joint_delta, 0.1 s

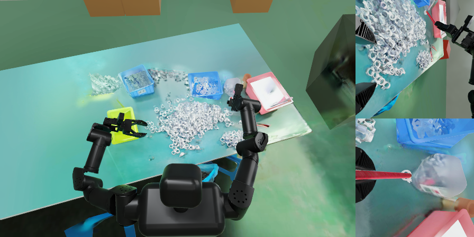R joints -78 -28 48 -35 -73 60 -22, 710 -389 103, 54 -12 -83, -22 -97 0, 14. L joints -35 55 -25 -88 37 12 -81, 467 212 194, 0 -93 -38, -100 0 1, 59. Camera -86 0 1307, 49 1 -87, -1 -100 -2

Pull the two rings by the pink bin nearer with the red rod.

R521481486461475510473486 L500500500500500500500501
